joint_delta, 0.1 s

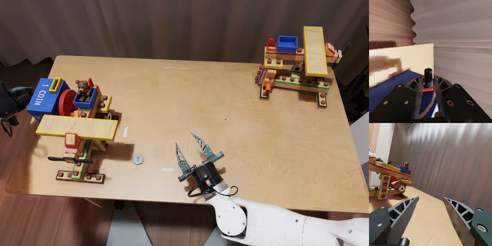R joints -50 -42 -13 -101 20 -30 -52, 408 -29 141, 83 55 12, 51 -82 26, 53. L joints -13 -31 79 -61 152 27 -24, 555 511 132, 85 -17 -49, 50 -3 87, 17. Camera 105 -46 829, 47 3 -88, 7 -100 0

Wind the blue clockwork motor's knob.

R500500500500500500500501 L450530529455529485499488
